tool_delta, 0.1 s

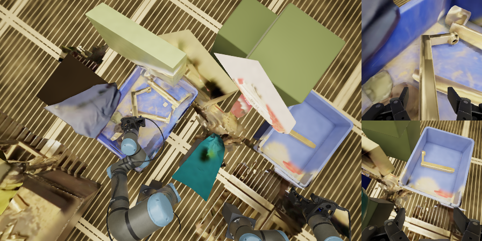R 562 1002 -268, 16 89 43, 95 -3 -30, 88. L -279 1321 95, -7 82 57, 99 0 12, 72. Camera 1404, 0 100 6, 100 0 0

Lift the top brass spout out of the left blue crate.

L499500514500500500477
